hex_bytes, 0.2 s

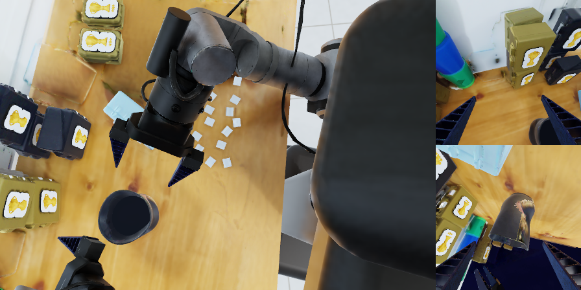R -138 721 64, -43 71 -56, 90 28 -33, 103. L -279 644 -103, -75 57 34, 40 -2 92, 103. Camera 873, 0 99 16, 100 0 0

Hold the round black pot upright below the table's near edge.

7C683284D7E27D8901000800800800800800800000
